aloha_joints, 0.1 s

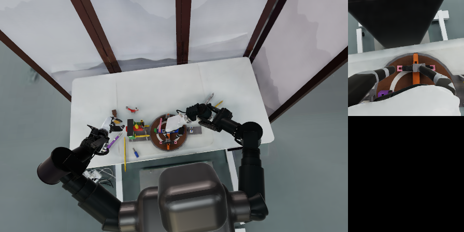R joints 80 -11 -1 59 -93 23 37, 345 20 138, -51 4 -86, 9 100 -1, 35, tips -31 128 185, -37 178 193, -34 130 137, -57 133 135, -75 133 133. L joints -119 45 67 -105 -18 22 1, 431 273 179, 25 -77 -59, 86 46 -24, 26, tips 47 128 182, 54 170 190, 48 129 136, 70 130 131, 89 132 128. Camera 40 19 1244, 36 -2 -93, -8 -100 -2
[-2.078, 0.786, 1.166, -1.828, -0.318, 0.376, 0.009, 0.28, 0.047, 0.128, 0.182, 0.054, 0.170, 0.190, 0.048, 0.129, 0.136, 0.070, 0.130, 0.131, 0.089, 0.132, 0.128, 1.389, -0.193, -0.013, 1.029, -1.617, 0.393, 0.651, 0.38, -0.031, 0.128, 0.185, -0.037, 0.178, 0.193, -0.034, 0.130, 0.137, -0.057, 0.133, 0.135, -0.075, 0.133, 0.133]

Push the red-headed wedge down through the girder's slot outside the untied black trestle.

[-2.048, 0.771, 1.179, -1.806, -0.297, 0.383, -0.003, 0.29, 0.047, 0.128, 0.182, 0.054, 0.170, 0.189, 0.048, 0.129, 0.136, 0.069, 0.130, 0.131, 0.089, 0.132, 0.128, 1.389, -0.193, -0.013, 1.029, -1.617, 0.393, 0.651, 0.44, -0.031, 0.128, 0.185, -0.036, 0.177, 0.193, -0.034, 0.130, 0.137, -0.057, 0.133, 0.135, -0.075, 0.133, 0.133]
